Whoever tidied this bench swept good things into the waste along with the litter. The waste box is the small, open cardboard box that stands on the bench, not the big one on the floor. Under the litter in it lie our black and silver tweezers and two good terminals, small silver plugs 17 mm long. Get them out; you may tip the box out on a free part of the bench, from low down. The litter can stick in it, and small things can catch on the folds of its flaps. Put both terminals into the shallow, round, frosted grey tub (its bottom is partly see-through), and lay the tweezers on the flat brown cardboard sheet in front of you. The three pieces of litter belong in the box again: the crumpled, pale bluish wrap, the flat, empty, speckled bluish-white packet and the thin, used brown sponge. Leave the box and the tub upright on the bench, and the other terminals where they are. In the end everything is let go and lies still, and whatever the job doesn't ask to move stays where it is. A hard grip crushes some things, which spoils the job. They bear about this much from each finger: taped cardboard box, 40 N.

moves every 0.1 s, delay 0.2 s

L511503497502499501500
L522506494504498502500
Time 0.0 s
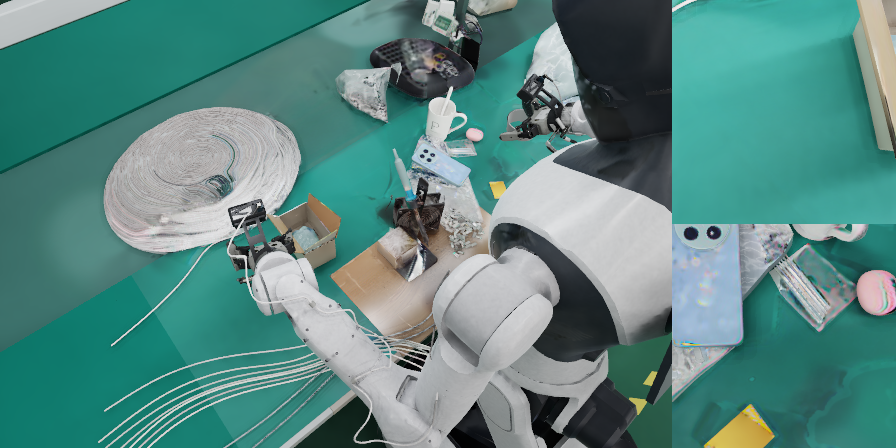C555 R614726484436558550558494582121e698705386 L460724395469560574592499539120e537716299

L541516489507496502500
L554521486510494503500
L562535490511494503500
L561543496512494503500
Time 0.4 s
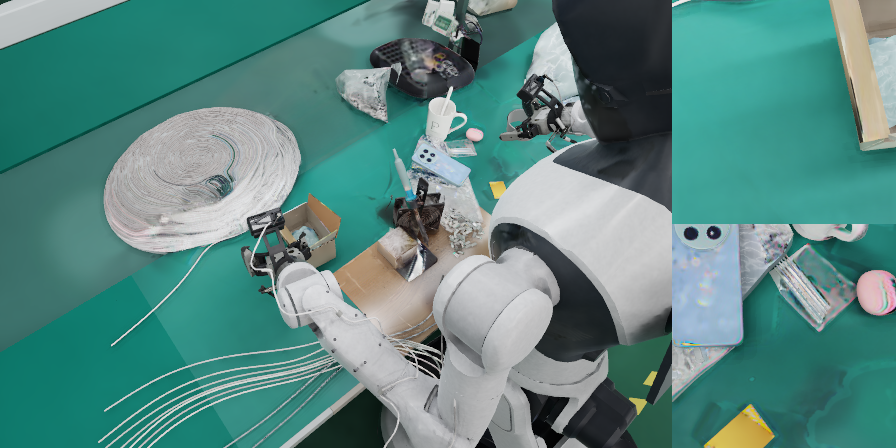C555 R614726484436558550558494582121e698705386 L470726392463551577590501543120e552716295

L551550505511495502500
L540554511509495502500
L526547514506496501500
L519540514505498501500
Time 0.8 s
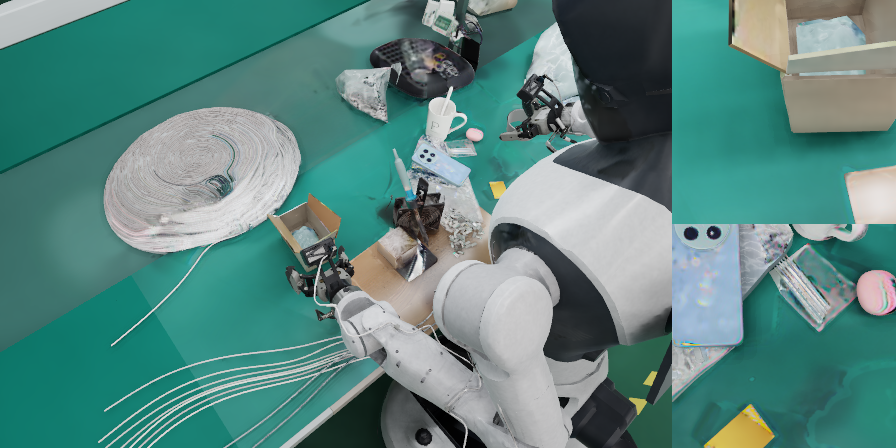C555 R614726484436558550558494582121e698705386 L489741392452534581586499551120e579709290

L509524511503499501500e492504501
L506516508502499500500e490504498
L503505505
L502503502
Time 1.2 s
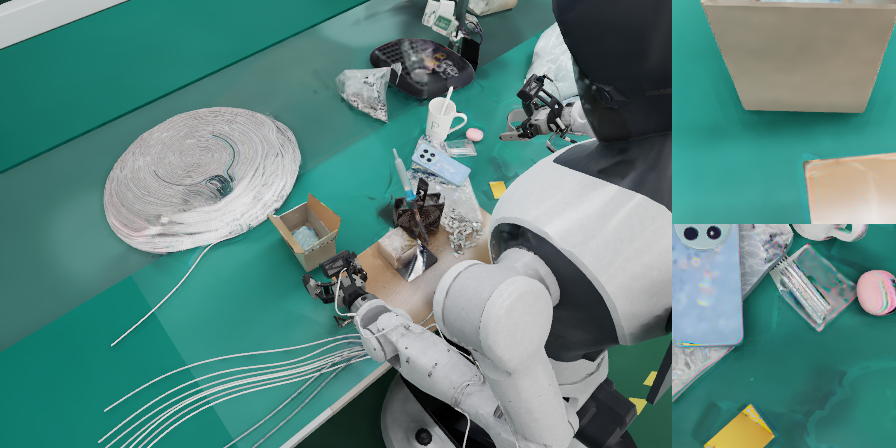C555 R614726484436558550558494582121e698705386 L495754397448527581584498554120e581709292

hold
hold
L495502508
L490505516
L485506523
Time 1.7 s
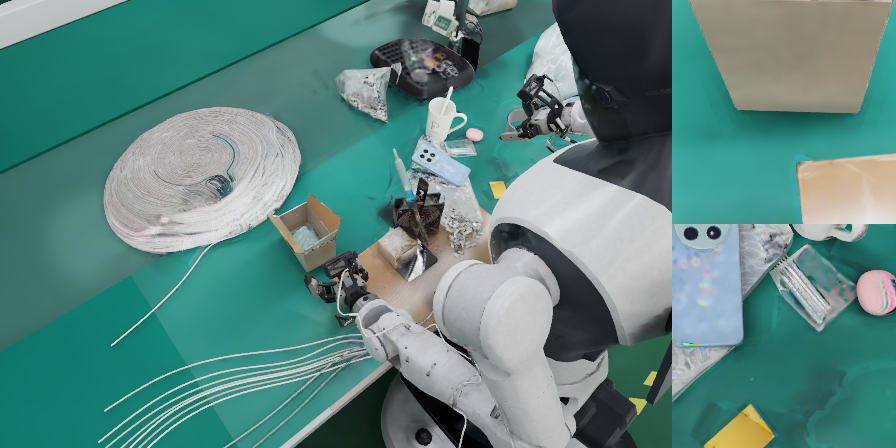C555 R614726484436558550558494582121e698705386 L496755398448527581584497554120e579710292

L483507527
L485506524
L488505520e481509512
L492504513e485506506
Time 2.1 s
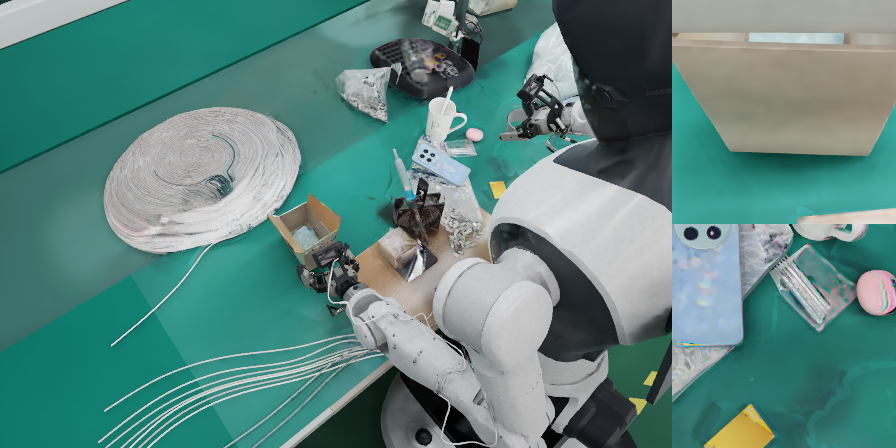C555 R614726484436558550558494582121e698705386 L490758406448527581584497554120e574714298

L496502509
L498501504
hold
hold
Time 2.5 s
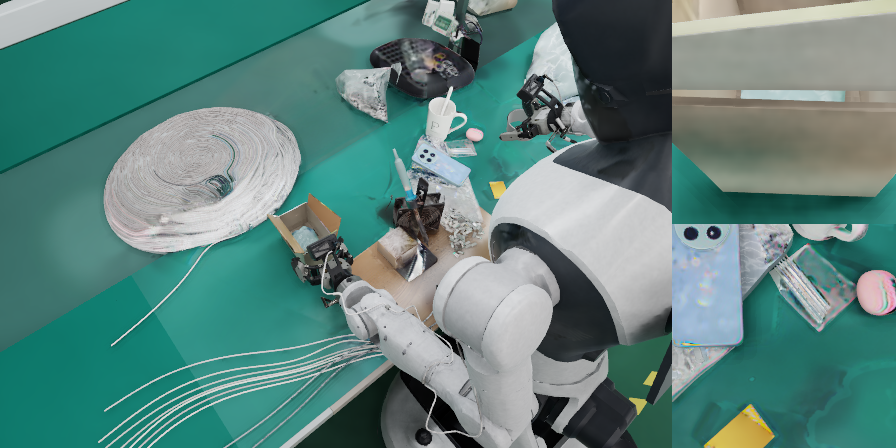C555 R614726484436558550558494582121e698705386 L488759411448527581584497554120e569716301

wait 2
L500500500499500500492
L500500500499500500492
L500499501500500501484
L501500500500500500484
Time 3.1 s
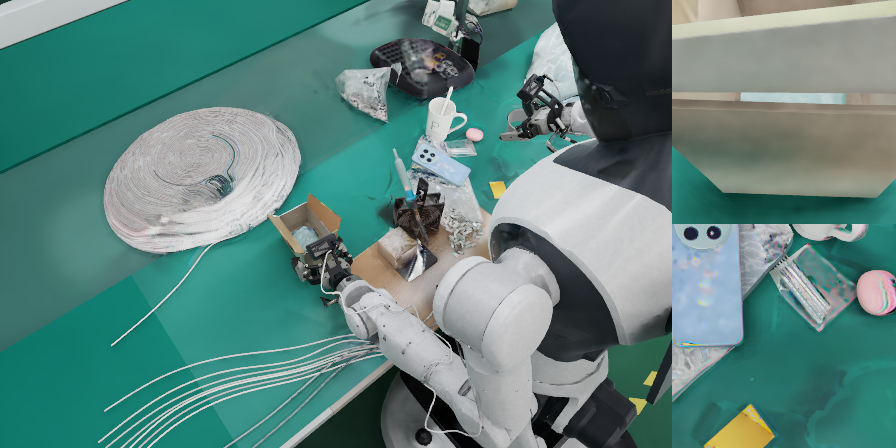C555 R614726484436558550558494582121e698705386 L487759411448528581584498554116e569716302

L501501500500500500484
L500500500500500500484
L500500500500500500484
L500500500500500500484
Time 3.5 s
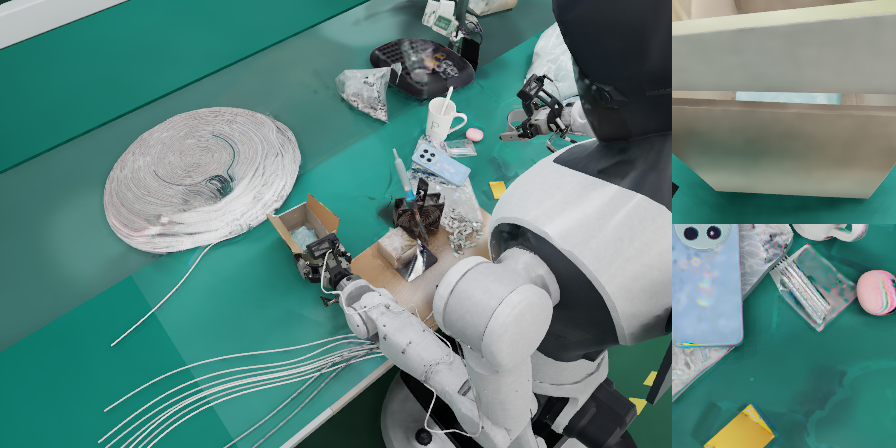C555 R614726484436558550558494582121e698705386 L488759411448527581584498554100e569716302

L500500500500500500492
L500500500500500500492
L500500500500500500492
hold
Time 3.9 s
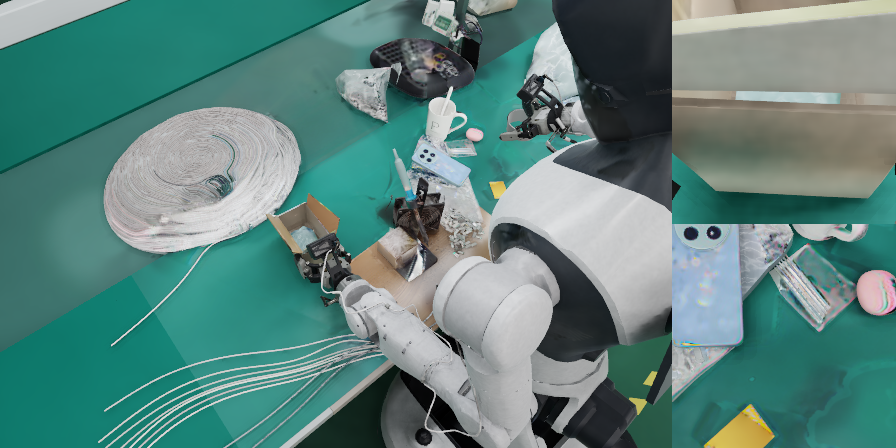C555 R614726484436558550558494582121e698705386 L488759411448527581584498554099e569716302

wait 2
L500489499
L499477499
L494459497496505499490
L489450494492509498490
L476449489486516500490
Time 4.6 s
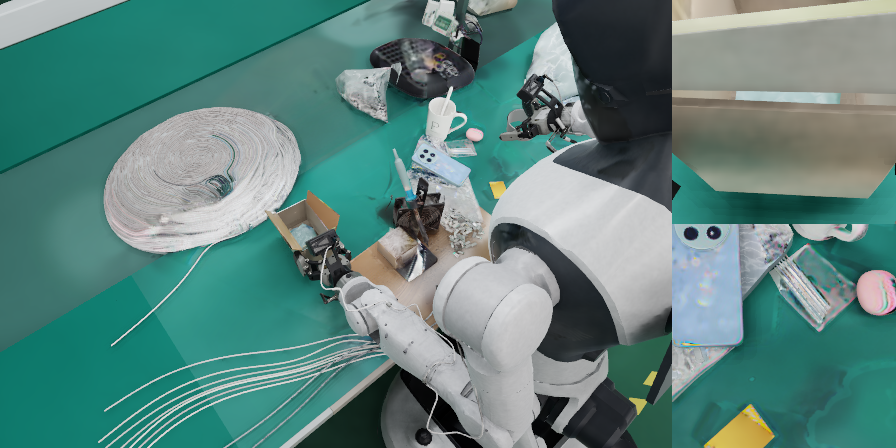C555 R614726484436558550558494582121e698705386 L488753411452532582586497551099e566716300

L470459487480522499490
L461462486477524500490
L461464488477525500490
L463470488476525501490
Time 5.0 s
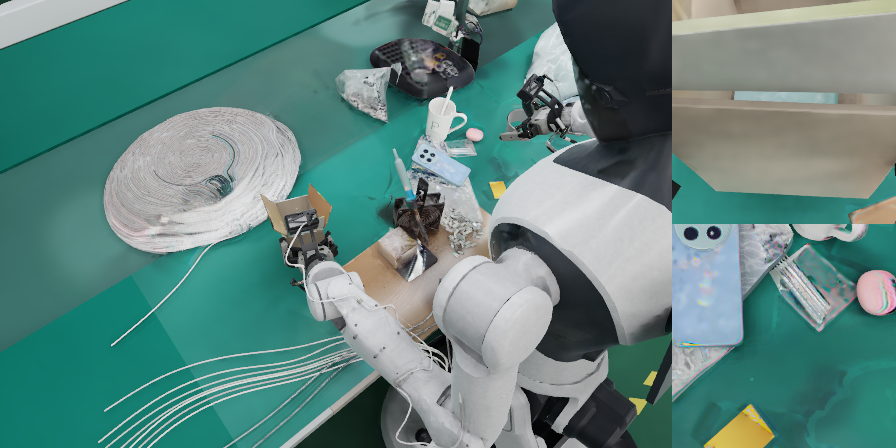C555 R614726484436558550558494582121e698705386 L482741406475553581596502528098e552716298

L466476488475525503490
L473485487475525505490e410447499
L477490485475525507490e423440499
L483500477473525510490
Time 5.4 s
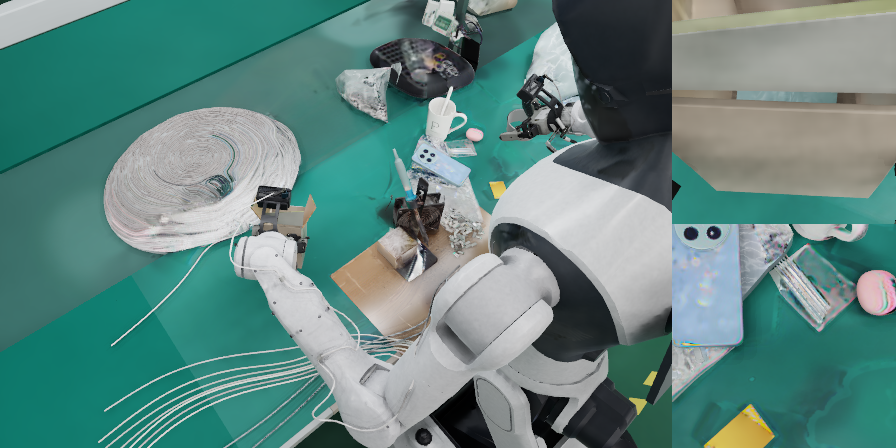C555 R614726484436558550558494582121e698705386 L471732400503579561599505489098e516707302

L487503478475526511490
L493510475476526513490e463442501
L494514471476525515490e473450502
L498515470478524514490
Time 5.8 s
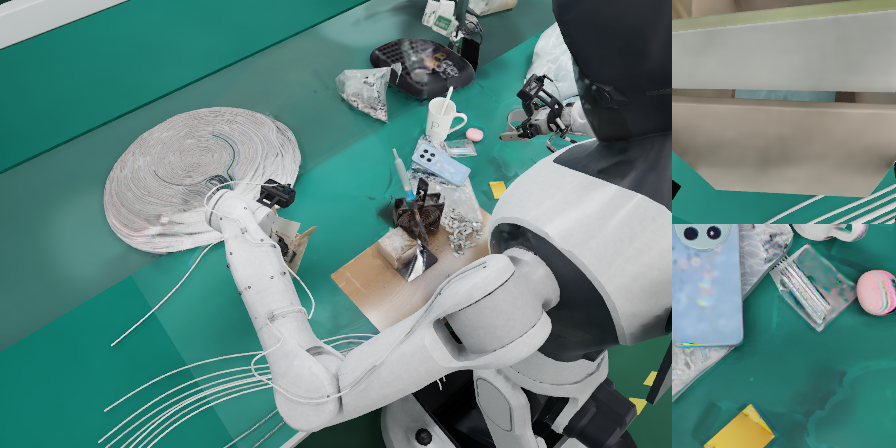C555 R614726484436558550558494582121e698705386 L466733390506597523585507448098e491682303

L498514472481522513490
L496512473483519512490
L496512473485517511490e490454509
L497508479489512508490e494469507
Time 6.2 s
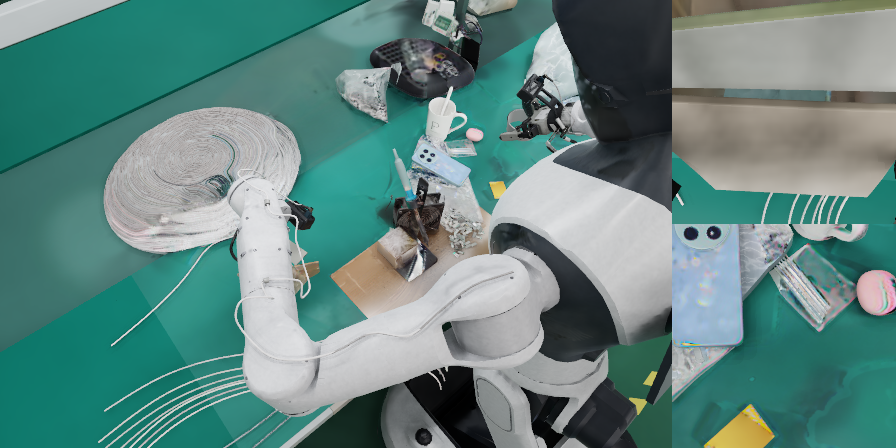C555 R614726484436558550558494582121e698705386 L466740380493600499566504425098e483664304

L497503486493507505490
L498500496497503502490
hold
hold
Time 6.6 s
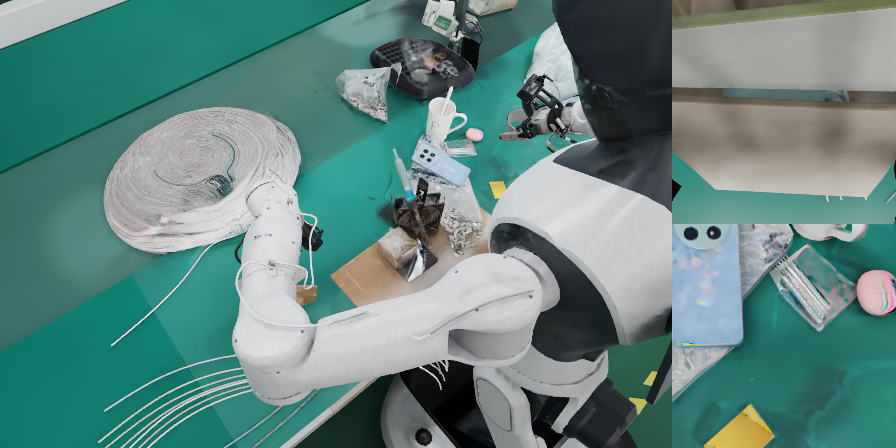C555 R614726484436558550558494582121e698705386 L464742373484598489556500417098e481655306

hold
hold
L505499504498502505490
L509499507495504510490
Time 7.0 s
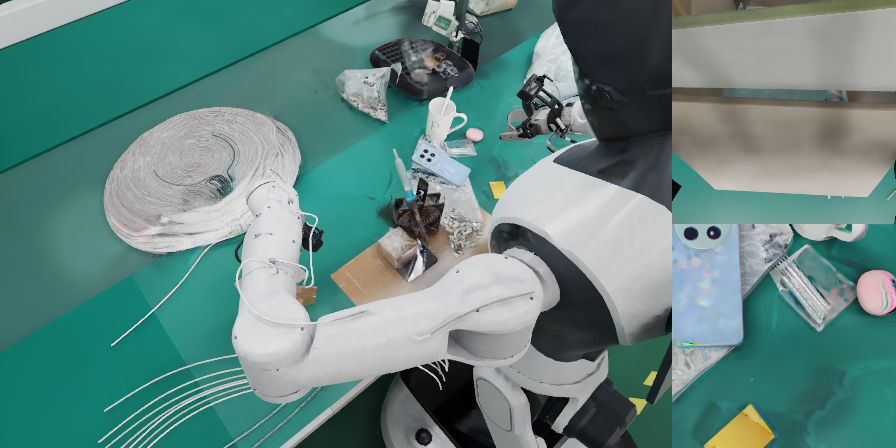C555 R614726484436558550558494582121e698705386 L464742373484598489556500417098e481654307

L520500513491509517490
L524500516487511523490e498496551
L531498517486513526490e504466580
L528492515486514529490
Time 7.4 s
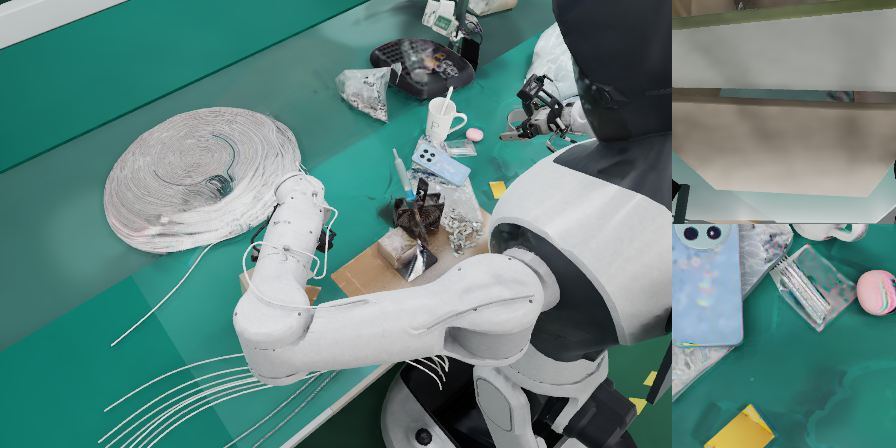C555 R614726484436558550558494582121e698705386 L470742377461590480548502413098e482651322

L520487510487514531490e541446609
L516488508488513530490e559462602
L511492505491510525490
L509496505493508520490
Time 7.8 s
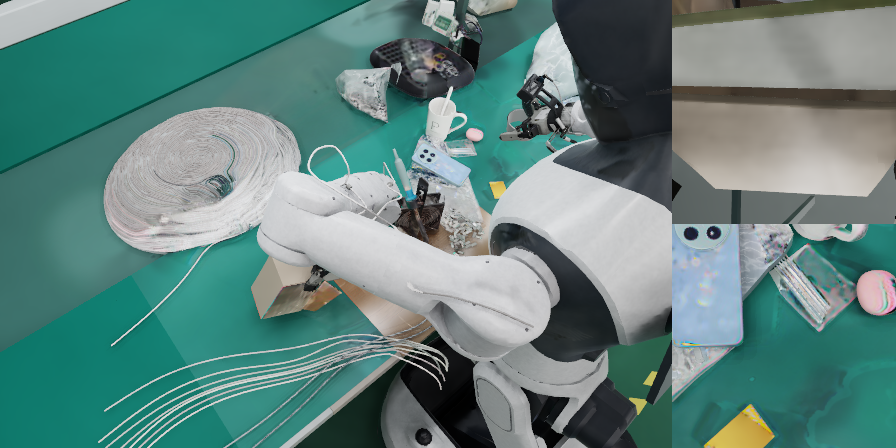C555 R614726484436558550558494582121e698705386 L481740381427564476533502406098e494639356

L506499502495504515490e550503543
L505500502497503513490e545506534
L502499502497502512490
L502499501497502510490
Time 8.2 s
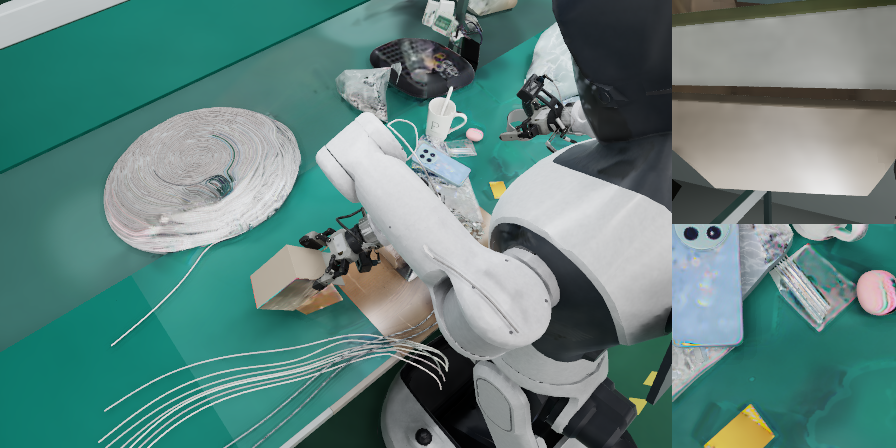C555 R614726484436558550558494582121e698705386 L484739382413544478526502403098e513638377

L492494498498501506490e522498511
L482486495499500503490e514485504
L472478495
L470477493
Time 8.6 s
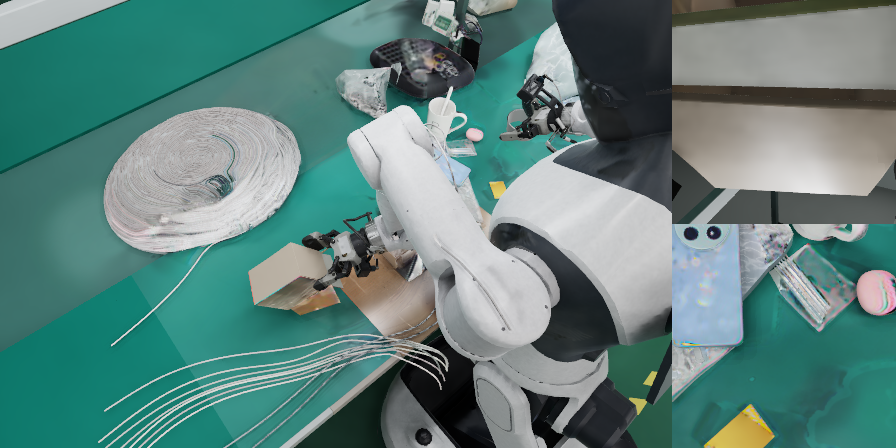C555 R614726484436558550558494582121e698705386 L483738382410536478525502403098e522638382

L471478492e502476495
L473479492e506477496
L480483496
L487488497
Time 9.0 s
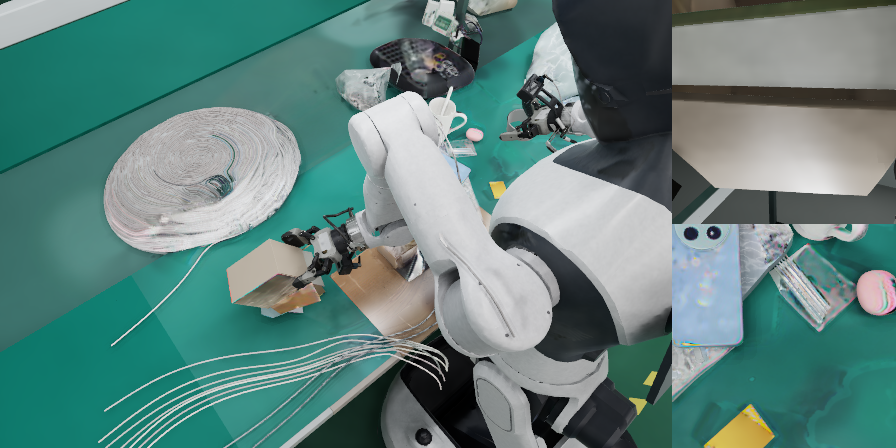C555 R614726484436558550558494582121e698705386 L472730380409536477525502403098e522630380

L494495497
L497498498
hold
hold
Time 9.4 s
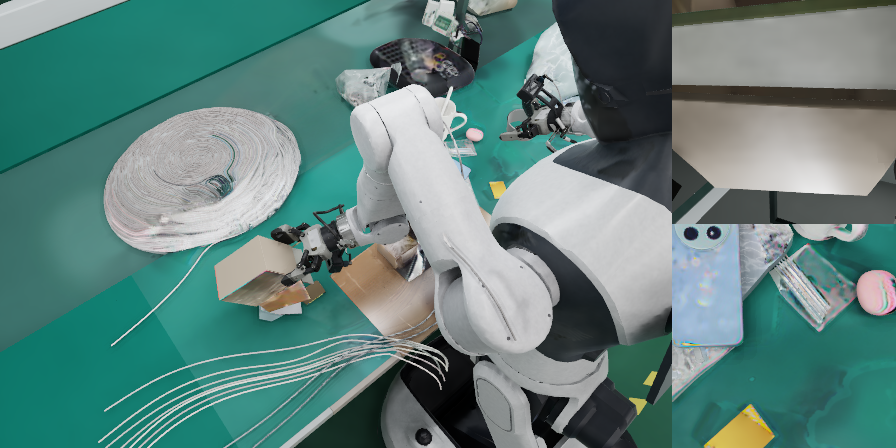C555 R614726484436558550558494582121e698705386 L468727379409535478525502403098e522625379

hold
L499499504504497497490
L500498509508493493490
L500495519514487487490
L500493524518482483490
L496490527522480481490e477473469
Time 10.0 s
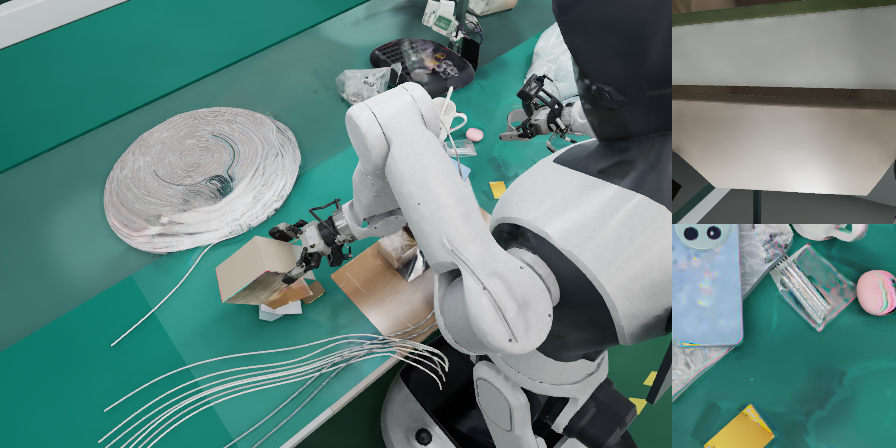C555 R614726484436558550558494582121e698705386 L468727381416547472535507407098e519621375

L494490527523479480490
L491489524523478480490
L489490523523478479490
L489492520524479480490
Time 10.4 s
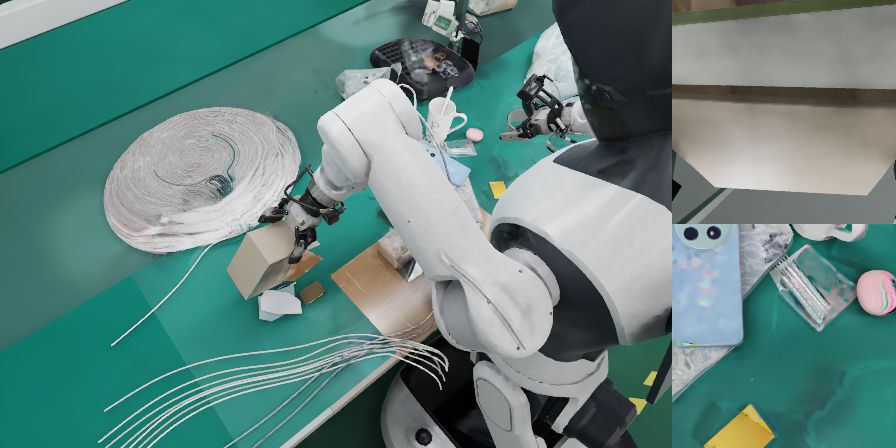C555 R614726484436558550558494582121e698705386 L468725390440573469561517423098e510613364

L489493519525479482490e467503456
L493496517526479484490e468507453
L496500517528479484490
L501504515529480487490
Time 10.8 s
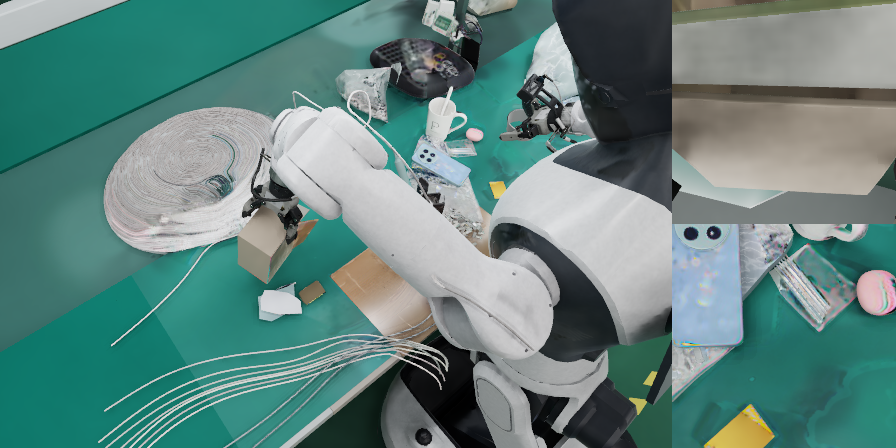C555 R614726484436558550558494582121e698705386 L465722400474596488588518456098e497613346

L504505514530480490490
L512509513530482492490
L516512513531482495490
L523516514531482498490e485530458
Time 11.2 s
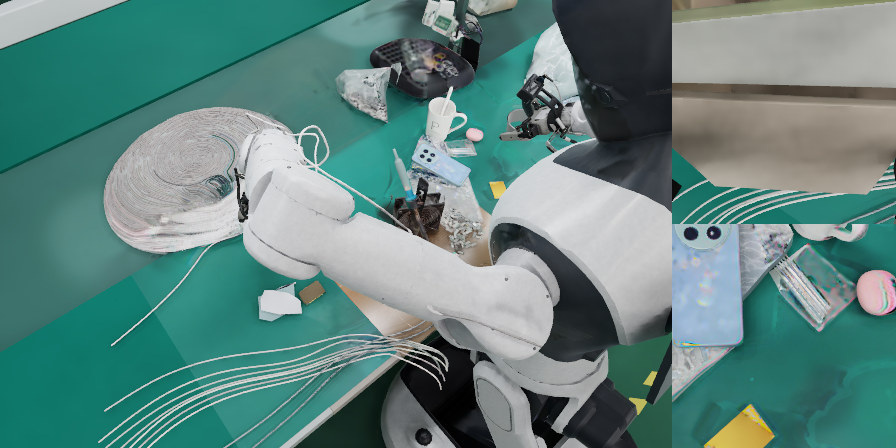C555 R614726484436558550558494582121e698705386 L466724407487596526598516490098e488618328

L529520513530481499490e485539468
L537525515530482501490
L540528516529482503490
L544534515528483503490
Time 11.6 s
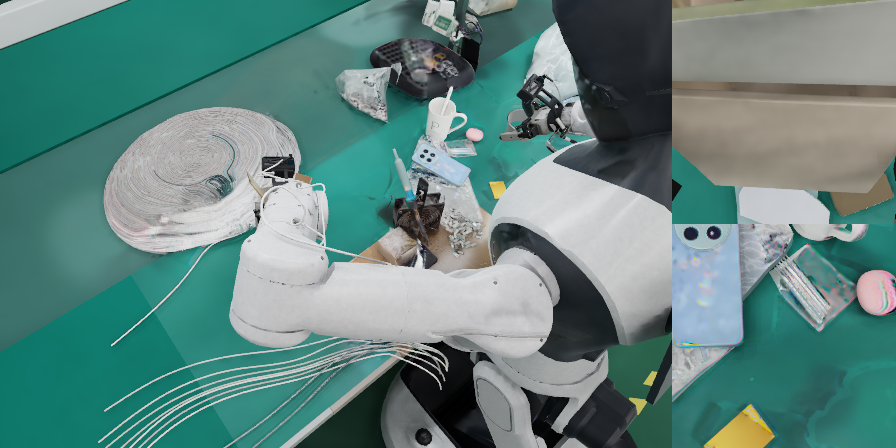C555 R614726484436558550558494582121e698705386 L472728415475578558597515521098e483629316

L545537516527484503490
L543540516524485503490
L539541516523485503490e525602522
L529544510515489501490
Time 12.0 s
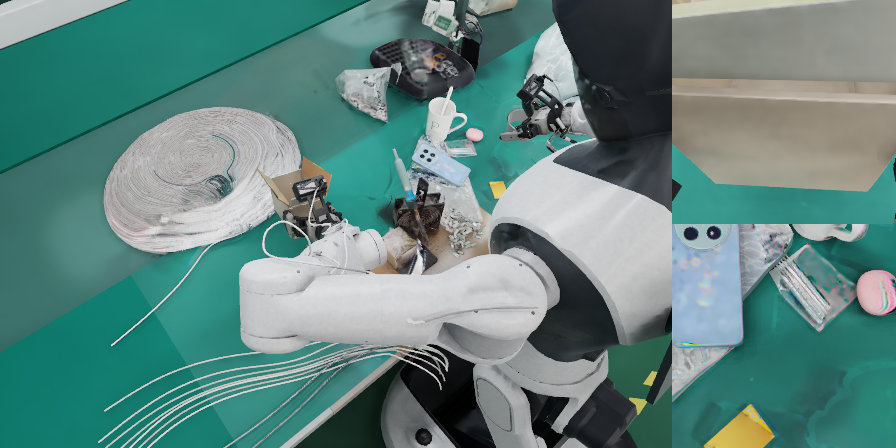C555 R614726484436558550558494582121e698705386 L485737423453546576587507549097e482655323

L518546503508493499490
L506535501504496500490
L503529500
L500518500
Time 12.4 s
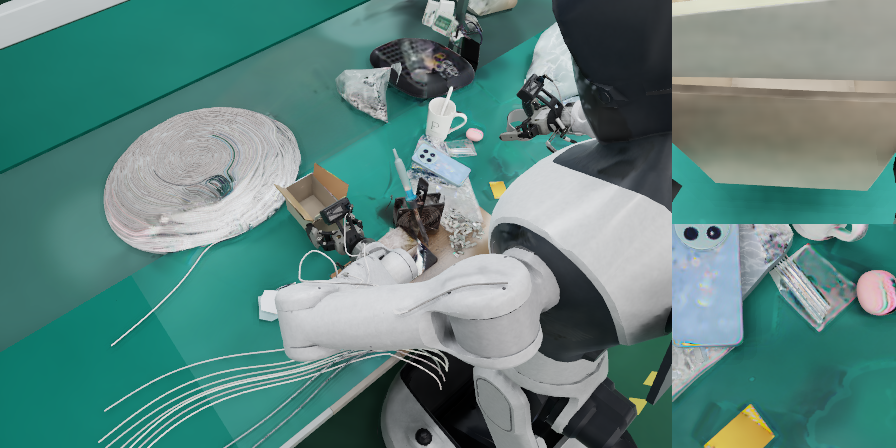C555 R614726484436558550558494582121e698705386 L494753427442528577579497561097e491684330

L500511501
L501505501
L502502500e500498505
Le499497504
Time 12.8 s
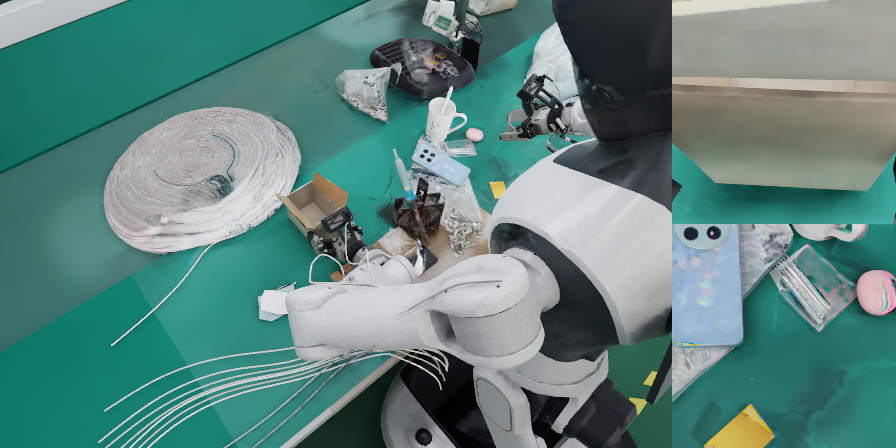C555 R614726484436558550558494582121e698705386 L494758427442528576579497562097e494688331

L501499502
L501499502
L501499501
hold
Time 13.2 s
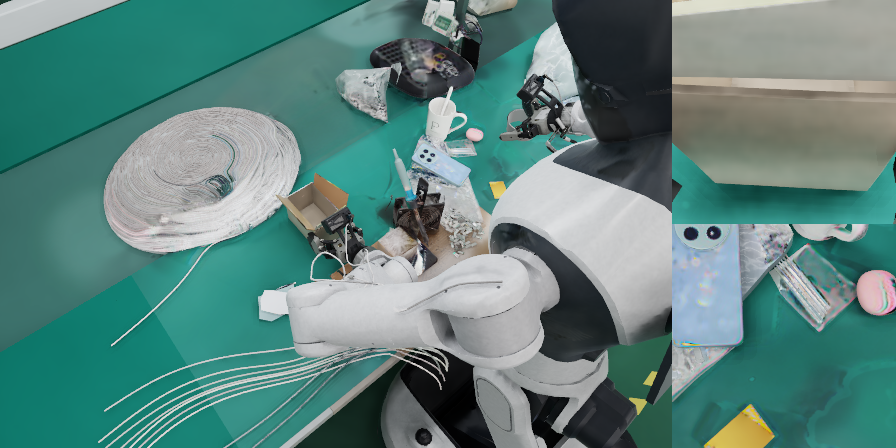C555 R614726484436558550558494582121e698705386 L494759427442528576579498561097e494688332

hold
L501500500500500500524
L501500500500500500524
L501500500500500500518
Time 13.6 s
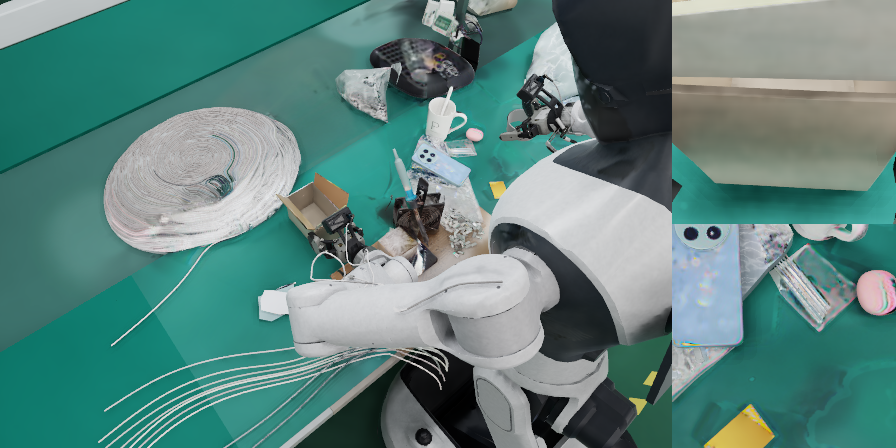C555 R614726484436558550558494582121e698705386 L494758427442528576579497561100e494688333

hold
hold
hold
L506496493
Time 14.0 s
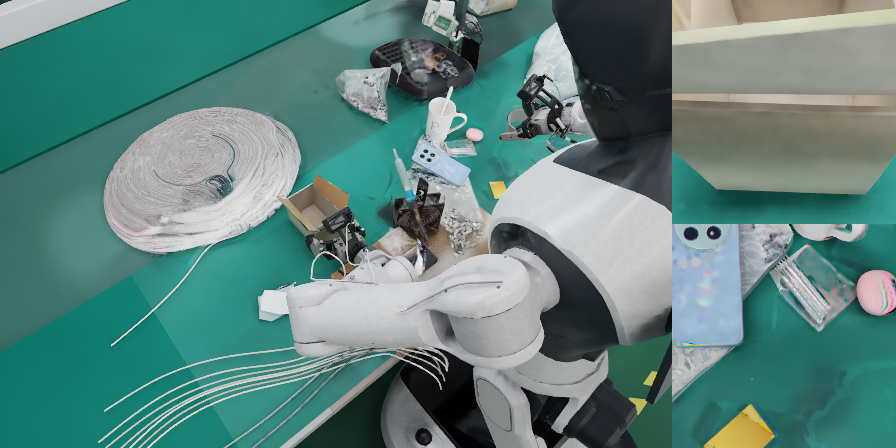C555 R614726484436558550558494582121e698705386 L495758427442528576579497561120e494688332

L511491485
L518487474499501499500
L522483467498502499500
L517483467495507499500
L510486469492512500500
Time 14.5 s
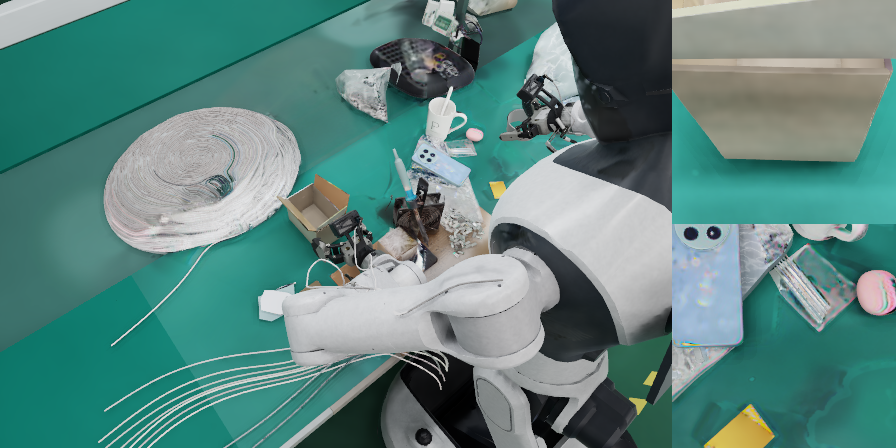C555 R614726484436558550558494582121e698705386 L500753420442528577580498560120e492686328

L496487476489519502500
L489489480486525502500
L479487481484528504500
L477486481483528504500
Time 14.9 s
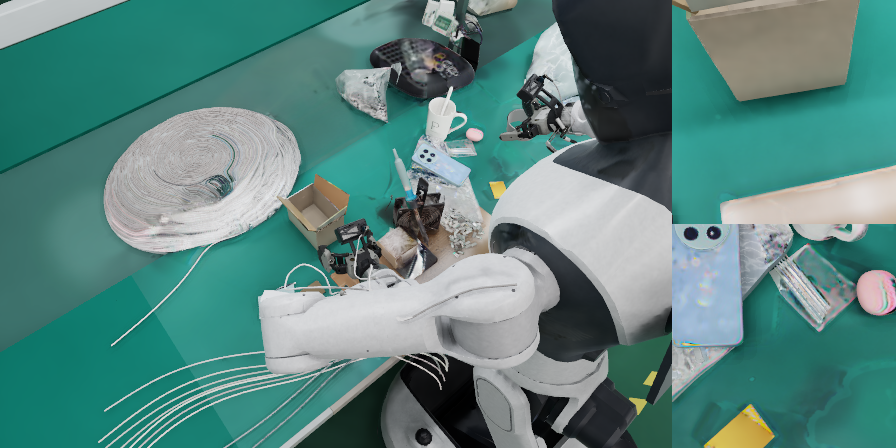C555 R614726484436558550558494582121e698705386 L505749409461539583591504541120e484670320

L475486482483528504500
L475486482484528504500
L472486482484527505500
L473487482484528505500e510458497
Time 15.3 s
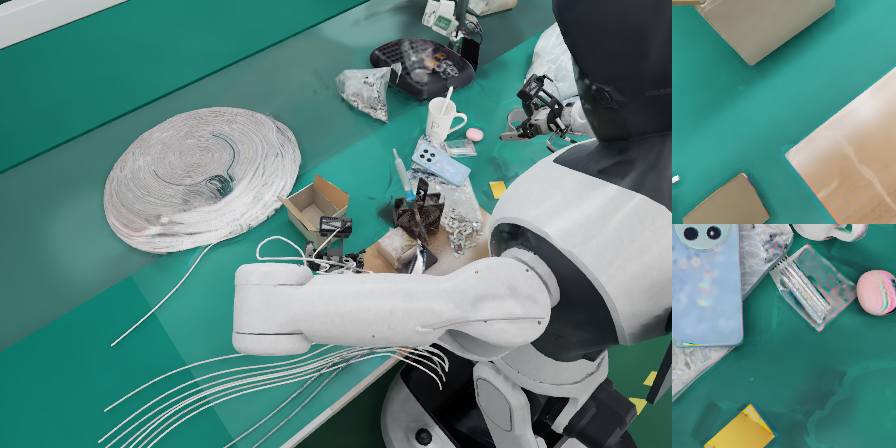C555 R614726484436558550558494582121e698705386 L499746400500561579599511491120e481638316

L474487484484528505500e509468505
L474488484484527504500
L478489486486525504500
L480491487488523504500
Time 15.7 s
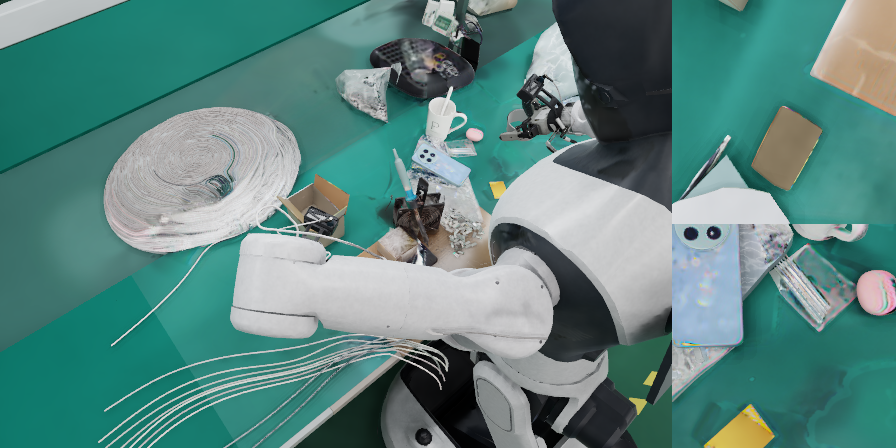C555 R614726484436558550558494582121e698705386 L493742392527578556586507449120e485624318

L485494489490518503500
L486495492492514502500
L492498494494509501500
L494499497496505501500
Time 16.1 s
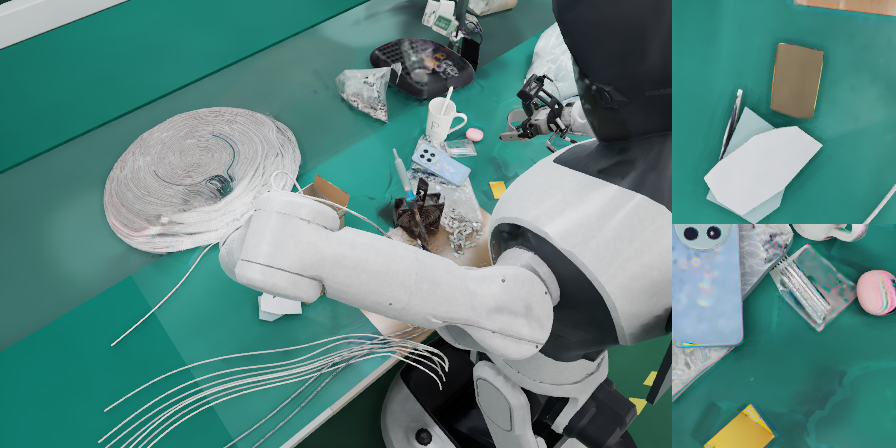C555 R614726484436558550558494582121e698705386 L487739387536585537570501429120e487619325

L499500498498503500500e499502499
Le498503496
hold
L499501499
